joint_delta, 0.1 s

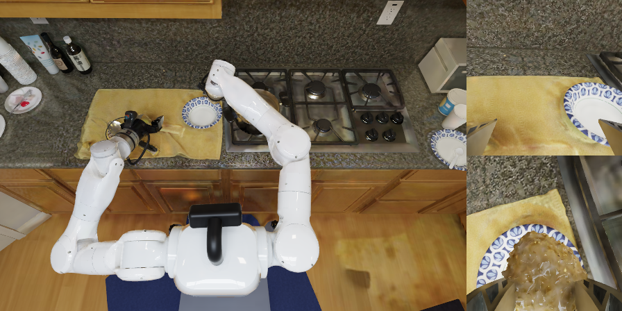R joints 12 -82 2 -52 162 24 -72, 659 10 175, 51 10 -85, -26 -93 -27, 35. L joints 83 -29 -99 -121 -90 50 23, 559 262 185, 87 -27 -41, -23 -96 13, 85. Camera -133 -28 1075, 48 -3 -87, -5 -100 1

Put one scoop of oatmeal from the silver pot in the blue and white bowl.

R486486497501485481525498
